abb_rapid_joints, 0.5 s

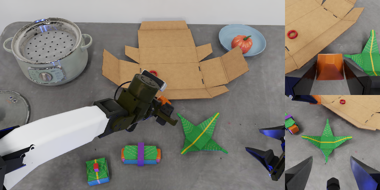R joints -30 56 46 -59 -48 -63, 232 -282 161, 54 54 -64, 71 -71 0, 64. L joints -45 106 74 -9 -4 -3, 370 -55 117, 56 -49 -68, -65 -76 1, 43. Camera 1 9 689, 57 -1 -82, -1 -100 1
T_ROB_R: MoveAbsJ [-29.7,55.9,46.3,-58.9,-47.9,-62.9], vmax, fine, tool0;
T_ROB_R: g_MoveTo 64.0;
T_ROB_L: MoveAbsJ [-45.3,105.9,74.0,-9.0,-4.3,-2.6], vmax, fine, tool0;
T_ROB_L: g_MoveTo 42.7;

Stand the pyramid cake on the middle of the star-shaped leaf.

T_ROB_R: g_MoveTo 64.4;
T_ROB_L: MoveAbsJ [-52.6,109.4,74.4,-5.0,-8.9,-5.9], vmax, fine, tool0;
T_ROB_L: g_MoveTo 0.0;
